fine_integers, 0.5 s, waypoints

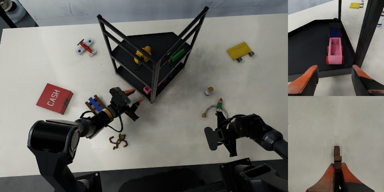R 151 -238 45, -3 8 -100, 99 13 -2, 8. L 341 73 63, 54 -75 -39, -81 -59 0, 49. Camera 73 59 874, 31 -2 -95, -8 -100 -1
15052,-23753,4538,-20266,-23014,-620,845,34130,7283,6339,20170,-10323,13399,4897

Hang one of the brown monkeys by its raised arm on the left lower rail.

15499,-22323,9133,-21181,-21286,-679,0,27851,7897,14283,21144,-12119,16550,4900
